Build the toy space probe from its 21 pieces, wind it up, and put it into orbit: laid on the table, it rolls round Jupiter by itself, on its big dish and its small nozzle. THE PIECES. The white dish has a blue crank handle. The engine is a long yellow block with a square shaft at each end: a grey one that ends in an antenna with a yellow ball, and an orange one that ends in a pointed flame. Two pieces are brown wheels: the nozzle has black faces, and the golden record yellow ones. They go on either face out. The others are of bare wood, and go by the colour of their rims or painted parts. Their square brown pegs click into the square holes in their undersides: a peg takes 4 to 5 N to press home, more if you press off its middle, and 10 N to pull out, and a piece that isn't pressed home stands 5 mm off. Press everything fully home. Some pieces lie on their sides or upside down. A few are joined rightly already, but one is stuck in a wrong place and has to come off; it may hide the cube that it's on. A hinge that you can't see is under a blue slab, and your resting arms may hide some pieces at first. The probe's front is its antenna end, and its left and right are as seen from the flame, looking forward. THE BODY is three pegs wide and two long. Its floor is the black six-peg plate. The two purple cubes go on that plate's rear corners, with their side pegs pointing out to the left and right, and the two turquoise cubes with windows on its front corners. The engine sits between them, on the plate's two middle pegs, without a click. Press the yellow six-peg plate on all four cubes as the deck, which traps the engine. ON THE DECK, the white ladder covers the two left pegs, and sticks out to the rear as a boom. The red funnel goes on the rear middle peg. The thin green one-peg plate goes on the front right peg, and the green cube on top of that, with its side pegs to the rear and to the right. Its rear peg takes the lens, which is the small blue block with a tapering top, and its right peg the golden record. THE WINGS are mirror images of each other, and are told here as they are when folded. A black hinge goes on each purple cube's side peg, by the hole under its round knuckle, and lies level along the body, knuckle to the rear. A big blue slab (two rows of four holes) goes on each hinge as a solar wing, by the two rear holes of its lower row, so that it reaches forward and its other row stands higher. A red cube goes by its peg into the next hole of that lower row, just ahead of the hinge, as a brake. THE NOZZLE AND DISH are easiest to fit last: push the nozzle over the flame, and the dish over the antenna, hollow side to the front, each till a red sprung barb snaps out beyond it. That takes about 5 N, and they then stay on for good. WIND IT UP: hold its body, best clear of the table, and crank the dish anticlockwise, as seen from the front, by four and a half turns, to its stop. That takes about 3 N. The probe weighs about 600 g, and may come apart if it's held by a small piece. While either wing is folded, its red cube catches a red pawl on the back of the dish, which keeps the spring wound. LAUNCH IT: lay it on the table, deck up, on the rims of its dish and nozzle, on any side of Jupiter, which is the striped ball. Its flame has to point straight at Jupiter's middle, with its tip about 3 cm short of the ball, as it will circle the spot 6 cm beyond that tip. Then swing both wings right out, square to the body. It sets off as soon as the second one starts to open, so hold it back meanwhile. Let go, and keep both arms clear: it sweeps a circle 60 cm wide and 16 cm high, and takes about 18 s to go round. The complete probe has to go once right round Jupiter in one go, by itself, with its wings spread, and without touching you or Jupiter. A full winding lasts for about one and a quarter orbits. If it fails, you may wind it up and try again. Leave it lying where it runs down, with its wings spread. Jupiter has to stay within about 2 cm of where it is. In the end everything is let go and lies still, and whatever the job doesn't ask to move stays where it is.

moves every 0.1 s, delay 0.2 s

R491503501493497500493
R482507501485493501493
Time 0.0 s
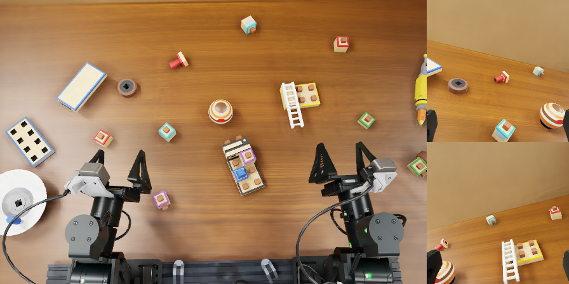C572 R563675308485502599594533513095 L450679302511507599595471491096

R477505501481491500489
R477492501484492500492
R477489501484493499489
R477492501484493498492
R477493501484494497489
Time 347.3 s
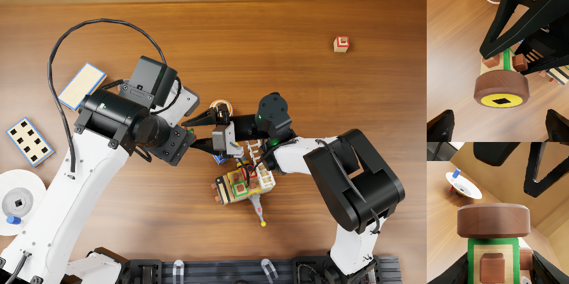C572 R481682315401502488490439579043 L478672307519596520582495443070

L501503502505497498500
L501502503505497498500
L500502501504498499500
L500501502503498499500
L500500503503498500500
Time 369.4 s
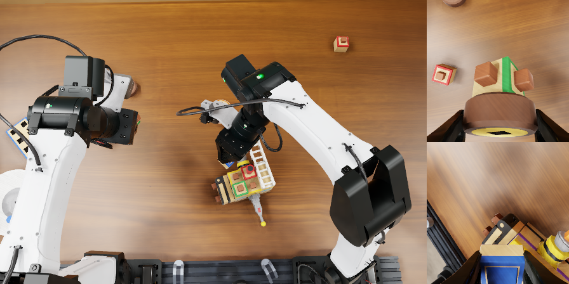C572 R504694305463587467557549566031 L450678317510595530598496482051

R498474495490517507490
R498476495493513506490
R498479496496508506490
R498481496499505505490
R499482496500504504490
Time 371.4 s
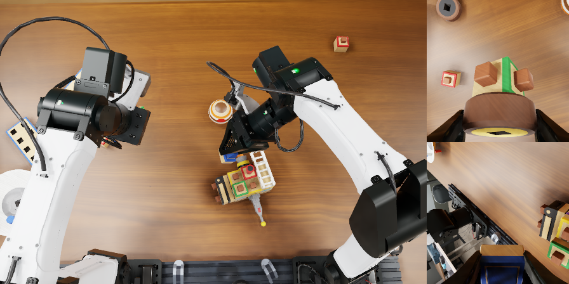C572 R505680304435568465569572512031 L458667316502594533593510464051

R499483500480518506490 L519475502506517520490
R499483500479517506490 L518478501507517520490
R500483501479517507490 L519479501507517519490
R500483502479516507490 L519482499507518520490
R501484503479516508490 L519484499507518520490
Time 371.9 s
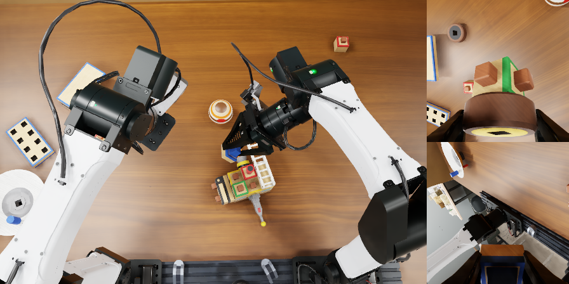C572 R506674303423554466563574476031 L468659313490591539576532444051

R501484503479515508490 L520487498507518520490
R502484503478515508490 L520489498507517520490
R502484503478514509490 L520491498507517520490
R503484503477514509490 L520493497507517520490
R504484503476513509490 L521495496507517520490
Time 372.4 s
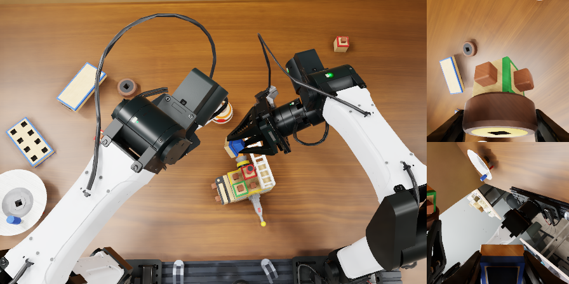C572 R507668305412539471548568445031 L478656310481585548551551430051

R504484504476512509490 L521498495507517520490
R498493503483508506490 L520503494507517521490
R492502502490505503490 L519508492507517522490
R492504499493502501490 L517513491507516521490
R495503497492501499490 L516514493506515519490
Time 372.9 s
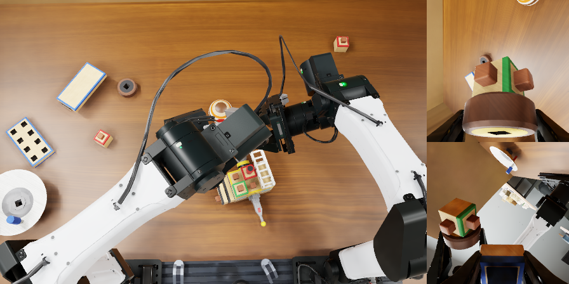C572 R508665307405525479532560427031 L487656305477577560520564426051

R496502496495499500490 L512512495506512517490
R496502497 L509509496505510515490
R496502497 L508509497505508513490
R496502497 L507508497504507511490
R496502498 L506508497504506511490
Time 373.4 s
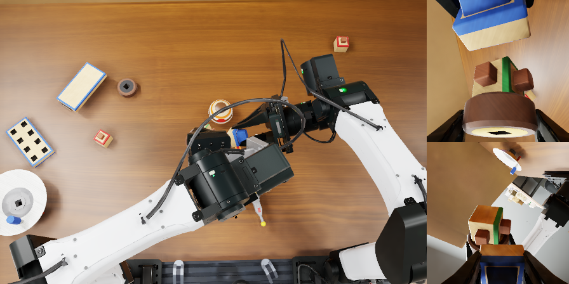C572 R508665307405524480531555423031 L492660302476570567498569427051

R498502499 L506508497503506510490
R499503500 L506508498503506510490
R499503501 L506508498503505509490
R500503501 L505506499503504508490
R500503500 L503505500503503506490
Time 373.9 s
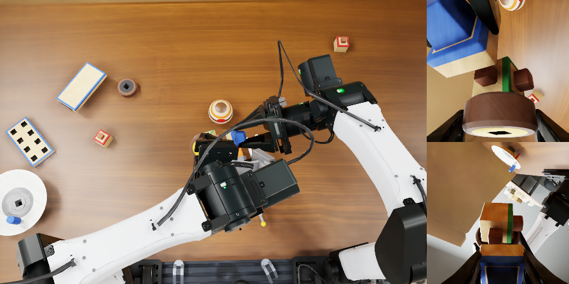C572 R507665307405524478531555423031 L494663300475567570488570429051

R500502501 L502503501502502505490
R500502501 L502503501502501505490
R500502501 L502502501502501504490
L502502501502501504490
L501502500501501503490
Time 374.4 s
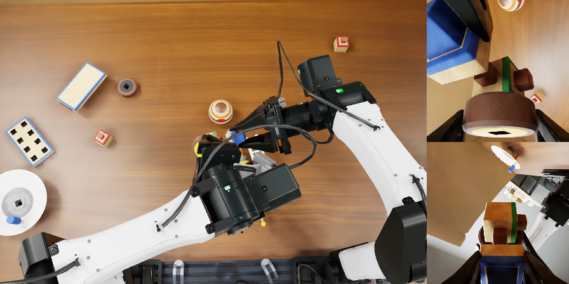C572 R507665307405524478532555423031 L495663300475566571485570430051

hold
hold
hold
hold
hold
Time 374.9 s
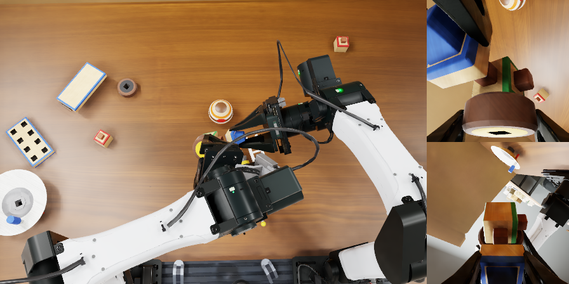C572 R507666307405524478532555423031 L495664300474564572483571431051

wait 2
R499501500501501499490
R497502500
R496503499
R496501498500501498490
R496500498501501497490
R497499498502501497490
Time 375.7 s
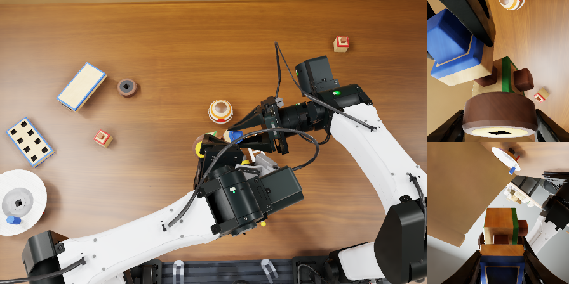C572 R506667307405524478531556424031 L495664300474564572483571431051

R498499499503502497490
R499498499503502498490
R500497498502502498490
R501496498502501498490
R501496498502501498490
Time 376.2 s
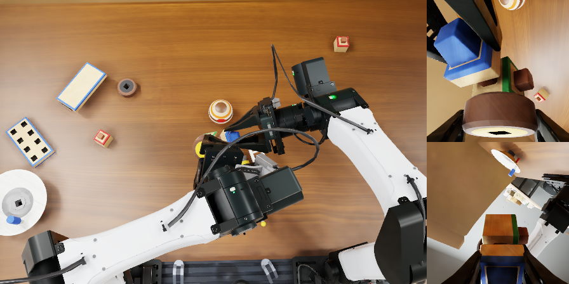C572 R505668307405524479531556424031 L495664300474564572483571431051

R501495499503501498490
R501495499503501498490
R500496499503501498490
R500497500
hold
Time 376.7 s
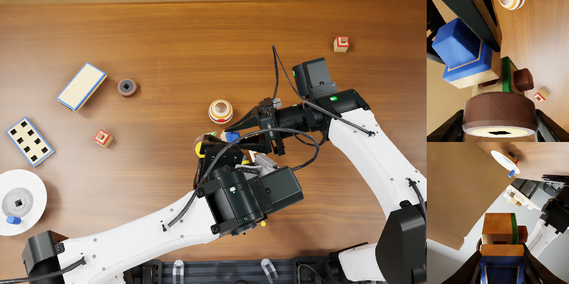C572 R505667307406526480532557424031 L495664300474564572483570431051

hold
hold
hold
hold
hold
